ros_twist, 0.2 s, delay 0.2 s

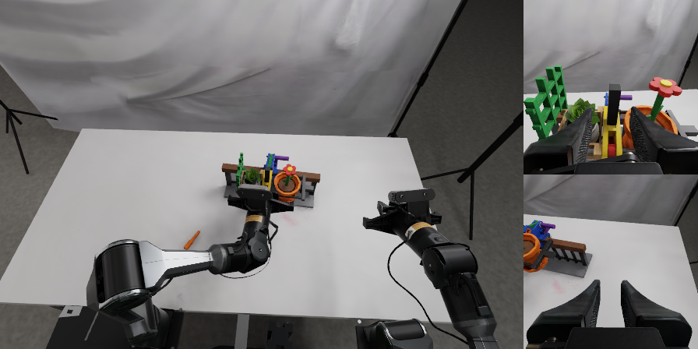R 254 -265 300, 80 11 -58, 14 -99 0, 22. L 328 29 255, 97 -8 -21, -7 -100 5, 39. Camera -98 10 910, 57 4 -82, 6 -100 0

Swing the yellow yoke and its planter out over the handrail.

right_twist: {linear: {x: 0.000, y: 0.000, z: 0.000}, angular: {x: 0.00, y: 0.00, z: 0.00}}
right_gripper: {position: 0.022}
left_twist: {linear: {x: 0.036, y: -0.006, z: -0.001}, angular: {x: 0.15, y: 0.01, z: 0.04}}
left_gripper: {position: 0.038}
